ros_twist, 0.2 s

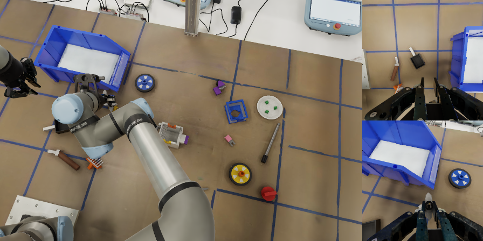R 550 250 127, 48 11 -87, 24 -97 1, 18. L 480 419 270, 1 0 -100, 100 -1 1, 23. Camera 256 -122 972, 30 7 -95, 22 -98 0

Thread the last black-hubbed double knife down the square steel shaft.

right_twist: {linear: {x: -0.001, y: 0.003, z: -0.006}, angular: {x: 0.00, y: 0.00, z: 0.00}}
right_gripper: {position: 0.000}
left_twist: {linear: {x: 0.000, y: 0.000, z: 0.000}, angular: {x: 0.00, y: 0.00, z: 0.00}}
left_gripper: {position: 0.022}
